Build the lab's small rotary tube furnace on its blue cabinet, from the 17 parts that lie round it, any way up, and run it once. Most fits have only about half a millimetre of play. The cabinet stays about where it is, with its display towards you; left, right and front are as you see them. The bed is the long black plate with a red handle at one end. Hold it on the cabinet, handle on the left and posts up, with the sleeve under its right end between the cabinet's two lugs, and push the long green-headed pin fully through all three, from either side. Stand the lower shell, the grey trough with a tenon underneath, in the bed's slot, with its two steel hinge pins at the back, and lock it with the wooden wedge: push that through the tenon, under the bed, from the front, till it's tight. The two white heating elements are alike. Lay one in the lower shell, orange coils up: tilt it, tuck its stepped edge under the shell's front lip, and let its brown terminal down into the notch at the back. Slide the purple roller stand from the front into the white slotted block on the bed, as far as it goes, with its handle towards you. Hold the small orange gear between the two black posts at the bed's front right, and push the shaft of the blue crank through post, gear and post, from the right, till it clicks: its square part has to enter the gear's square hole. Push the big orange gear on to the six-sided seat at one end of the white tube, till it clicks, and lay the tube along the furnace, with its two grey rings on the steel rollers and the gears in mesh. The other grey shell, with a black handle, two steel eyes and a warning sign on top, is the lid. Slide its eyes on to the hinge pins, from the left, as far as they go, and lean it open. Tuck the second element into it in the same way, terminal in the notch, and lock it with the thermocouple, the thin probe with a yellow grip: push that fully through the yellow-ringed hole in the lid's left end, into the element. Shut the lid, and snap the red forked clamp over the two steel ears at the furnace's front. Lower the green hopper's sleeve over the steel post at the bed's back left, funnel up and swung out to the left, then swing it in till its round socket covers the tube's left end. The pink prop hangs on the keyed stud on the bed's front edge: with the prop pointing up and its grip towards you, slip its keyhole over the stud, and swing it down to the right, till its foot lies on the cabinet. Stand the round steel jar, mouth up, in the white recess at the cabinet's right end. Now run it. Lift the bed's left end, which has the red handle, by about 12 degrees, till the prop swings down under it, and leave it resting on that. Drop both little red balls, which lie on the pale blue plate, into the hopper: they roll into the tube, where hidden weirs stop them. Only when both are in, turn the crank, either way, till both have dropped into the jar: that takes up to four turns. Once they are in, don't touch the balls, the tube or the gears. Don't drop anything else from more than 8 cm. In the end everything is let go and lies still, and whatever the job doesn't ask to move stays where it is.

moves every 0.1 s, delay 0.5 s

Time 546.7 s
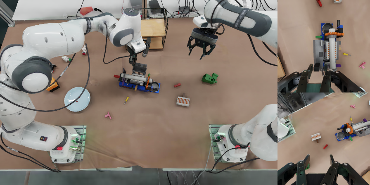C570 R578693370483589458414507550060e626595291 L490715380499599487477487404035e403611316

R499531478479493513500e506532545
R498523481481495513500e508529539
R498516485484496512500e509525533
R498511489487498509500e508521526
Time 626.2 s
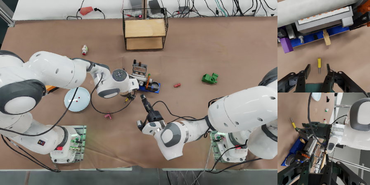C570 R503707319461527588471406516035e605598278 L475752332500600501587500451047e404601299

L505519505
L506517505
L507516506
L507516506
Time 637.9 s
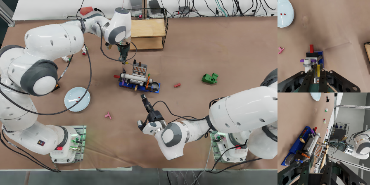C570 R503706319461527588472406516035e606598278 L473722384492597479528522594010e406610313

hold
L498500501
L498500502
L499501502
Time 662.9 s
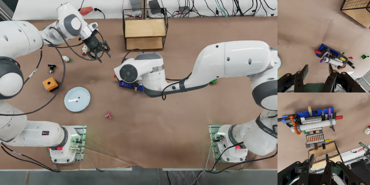C570 R493697371504581558406483529035e601609302 L445709382543584467588469536060e384598302

R494506494493500500500 L486494496504510488500
R496505494494501500500 L488494496504509489500
R497504494495501501500 L490494496503508490500
R497501494495501501500 L492494496502507490500
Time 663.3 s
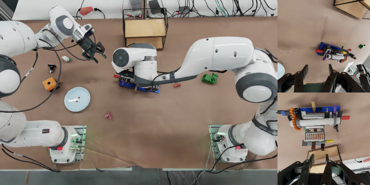C570 R492703378510586550403497526035e596618309 L439710381550579465587455523060e381597303

R497499494495501501500 L493494496502507491500
R496498494496501501500 L493495497502507491500
R496497493496501501500 L494496498502506491500
R496497493496501501500 L495496499501506491500
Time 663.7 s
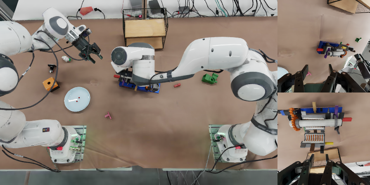C570 R491706379512587548403499525035e594621311 L434709381555576465583445512060e379597303

R496497493496501501500 L498497499500504493500
R497497494496501501500 L500497500499503495500
R497498495497501501500 L502498501499502497500
R498500496 L503498501498501497500
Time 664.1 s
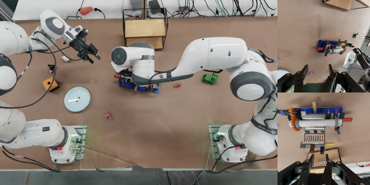C570 R491707379512587547403500525035e594621311 L431709380558573464579439504060e378597303

R499501497 L503498501498501497500
R500501498 L503498501498501497500
L502499502
L502499503
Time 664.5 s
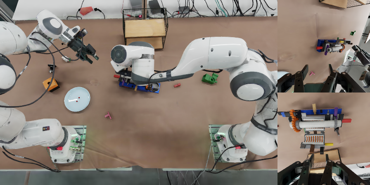C570 R491706378511589545403499525035e593621311 L429709379560571463577436500060e377597303

L502499504
L502499504
L502499503
L502499502
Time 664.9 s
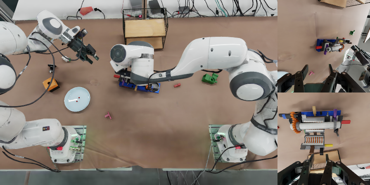C570 R490706377511589544403500526035e593621311 L430708379561570463576435501060e377598303

hold
hold
hold
hold
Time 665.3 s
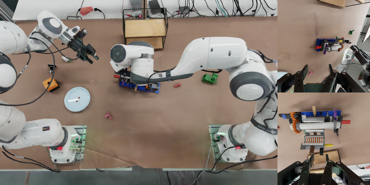C570 R490706377511589544403500526035e593622311 L430708379562569462575433501060e377598304

hold
hold
R500504503
R499508506
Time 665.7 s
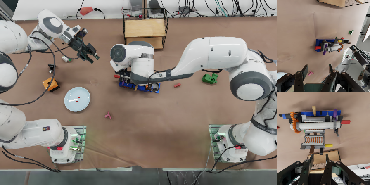C570 R490706377511589544403499526035e593622311 L430708380562569462575433500060e377598305

R499510507
R499512507
R498511508
R497510509
R497509509
R496509510
R496510511
R495510512503499501500
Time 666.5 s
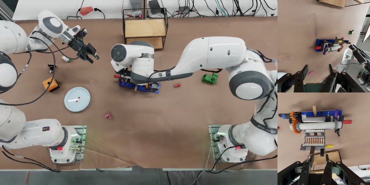C570 R491708378512590543404500526035e593622312 L430708380562569462575433500060e377598305

R495510512503499501500
R496511512503499501500
R496512512503498501500
R497512513503499500500
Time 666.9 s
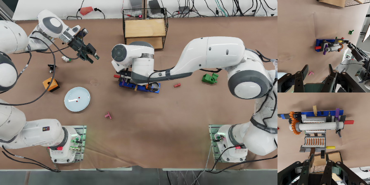C570 R492711378512590542404501527035e593623313 L430708380562569462575433500060e377598305

R499511513503499500500
R500511512503499499500
R500511512503499499500
R501511512503499499500
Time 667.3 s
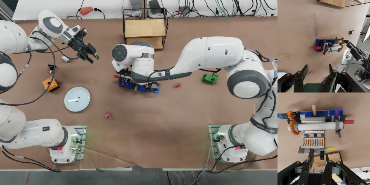C570 R491712379512590541404500527035e593624313 L430708380562569462575433501060e377598305

R501510511504499499500
R502508511504499499500
R502507511504499498500
R502507510504499498500
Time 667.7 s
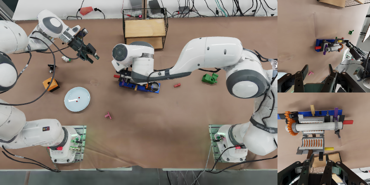C570 R491713380511591541404499527035e593625314 L430708380562569462575433501060e377598305

R502506509503499499500
R501503505
hold
R500497500
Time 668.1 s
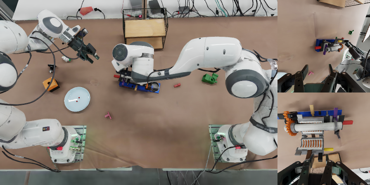C570 R490714380510591541404499526034e593625314 L430708380562569462575433501060e377598305

R500496499
R500496499
R500496499
R500496499
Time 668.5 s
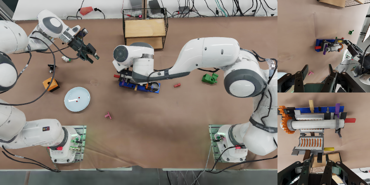C570 R491716383511590543403500525034e592626315 L430708380562569462575433501060e377598305

R500496499
R500496499
R500496499
R500496499
R500497499
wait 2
R502501499
R502501500
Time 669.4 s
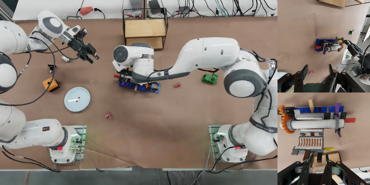C570 R491716383511589543403499525034e592626315 L430708379562569462575434501060e377598304

R502501500
hold
hold
hold
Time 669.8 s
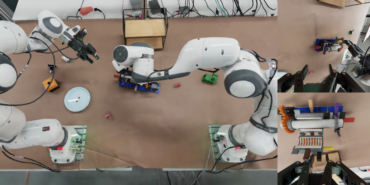C570 R491715383511589544403499525034e592626315 L430708379562569462575434501060e377598304

R501501499500500499465
R500500499500500500465
R500500499500500500466
R499500500500500500481
R499500500500500500485
R499500500500500500485
R499500500500500500485
hold
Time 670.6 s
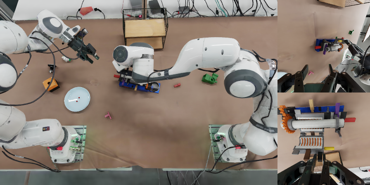C570 R491716383511589544403500526017e592626314 L430708379562569462575434501060e377598304

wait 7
R499499498
R499499496501500500490
R498497492502500499490
R498496489504500499490
R497495484505500499490
R496495480506500499490
R496495476506500499490
R496496473506500499490
R495498472506500499490
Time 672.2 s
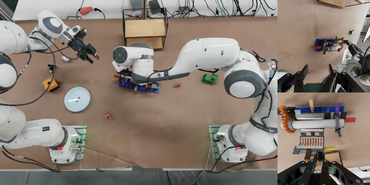C570 R491715382512589545403500526015e592626314 L430708379562569462575434501060e377598304

R495500471506499499490
R495502470506499499490
R495504470506499499490
R495507471506499499490
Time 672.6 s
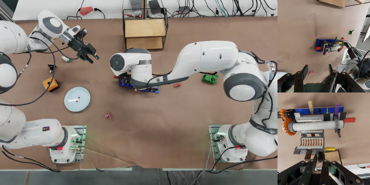C570 R490714378514586550403500526015e590625311 L430708379562569462575434501060e377598304

R495509471506499499490
R495512472506499499490
R495514472506499499490
R495516473505499499490
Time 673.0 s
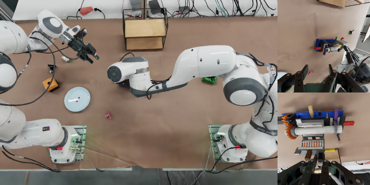C570 R488714372515581556403500526015e588624308 L430708379562569462575434501060e377598304

R495519473505500499490
R494522475504500499490
R494524475504500498490
R494527477504500498490
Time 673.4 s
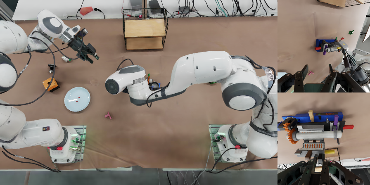C570 R487715366517576563403500526015e585624304 L430708379562569462575434501060e377598304

R494529478505500498490
R494531481505500498490
R495532483504500498490
R495528487
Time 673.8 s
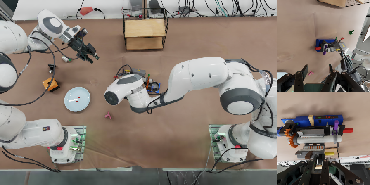C570 R486718361517571568403499526015e582625301 L430708379561569462575434501060e377598304

R496527490501500499490
R496525492
R496525494501501499490
R496524494
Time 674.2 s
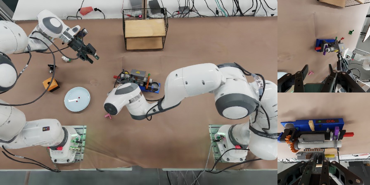C570 R485722356519565574403499525015e579627298 L430708379561569462575434501060e377598304

R496525495
R496527495500501499490
R496525496
R497525496
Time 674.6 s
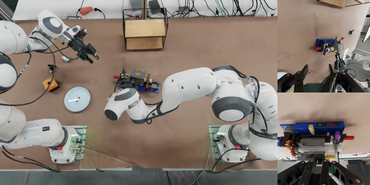C570 R484725354519562576403499525014e577629297 L430708379561569462575434501060e377598304

R497525497
R497523498
R497521498
R497520499
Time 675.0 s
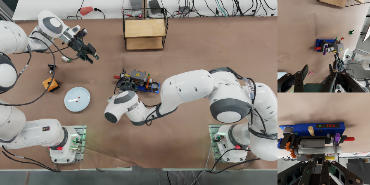C570 R484727353520559578403499525014e575631296 L430708379561569462575434501060e377598304

R497520499
R497518499
R498514500
R498509501
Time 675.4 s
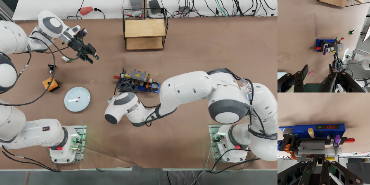C570 R484728353520559578403499525014e574632296 L430708379561569462575434501060e377598304

R499503502
R499498503
R500498502
R500498502
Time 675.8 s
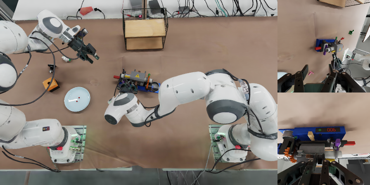C570 R484732352520559578403500525015e573634296 L430708379561569462575434501060e377598304

R500498502
R500498502
R500498502
R500498501
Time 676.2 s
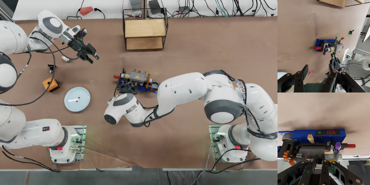C570 R483734352521560577403500526014e573636296 L430708379561569462575434501060e377598304

R500498501
R500498501
R500498501
R500498501
R500498501
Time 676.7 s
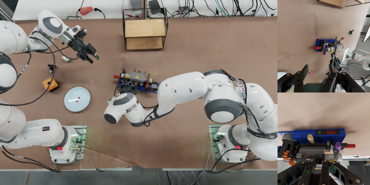C570 R483734352521561577404500527014e573636297 L430708379561569462575434501060e377598304

R500498501
R500498501
R500499500
R500500500
R500500500500500500514
R500500500500500500511
R500500500500500500511
hold
R501499497
R501499494
R501499494
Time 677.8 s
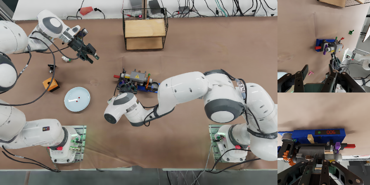C570 R483734352521561577404500526017e573636297 L430708379561569462575434501060e377598304

R501499494
R501499496
R502498498
R503498500
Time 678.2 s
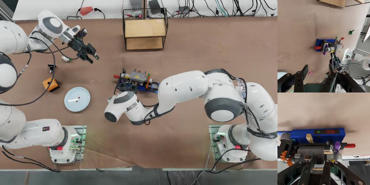C570 R483734354520561576404499526025e573636297 L430708379561569462575434501060e377598304

R502499501
R502499501
hold
hold
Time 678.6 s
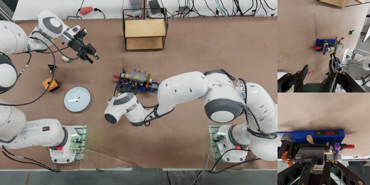C570 R483734352520561577403499526025e573636297 L430708379561569462575434501060e377598304

hold
R498494493 L509500497499500503500
R496489486 L519500494499501506500
R491484477501497500500 L532500491498501509460
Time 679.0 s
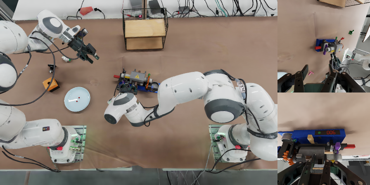C570 R483734352521561577403500526025e573636297 L430708379561569462575434501060e377598304

R487481469502495500500 L542499488498501511460
R488482471502495500500 L538498489499501510460
R484495477503493500475 L538496489500501510460
R481509484504491499475 L537495489500501511472
R478521489505489499475 L539495488499501512483
R481523494504491499490 L531494491500501509500
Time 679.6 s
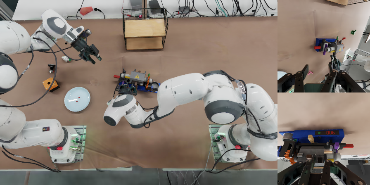C570 R482733349520560578403500525025e572635295 L436709378558571460578438502051e379598304

R478531498503491499500 L533495491500501509500
R475533501504491500500 L535496491500501510500
R470536503504490501500 L539498490499500511500
R474530503503492501500 L533498493499500508500
